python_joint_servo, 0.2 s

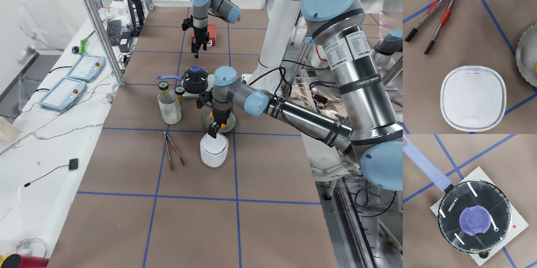R joints 32 -26 97 -121 112 96, 418 35 287, 0 0 -100, -51 -86 0, 86. L joints -61 -66 -135 -96 -129 -7, 313 570 261, 0 0 -100, -52 -85 0, 86. Camera 369 1119 1017, 3 -57 -82, -100 -4 0
right.servo_j([0.562, -0.459, 1.696, -2.112, 1.947, 1.681])
right.gripper.move(0.086)
left.servo_j([-1.071, -1.161, -2.359, -1.668, -2.247, -0.121])
left.gripper.move(0.086)

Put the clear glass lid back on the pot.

right.servo_j([0.563, -0.464, 1.690, -2.101, 1.947, 1.680])
right.gripper.move(0.087)
left.gripper.move(0.087)
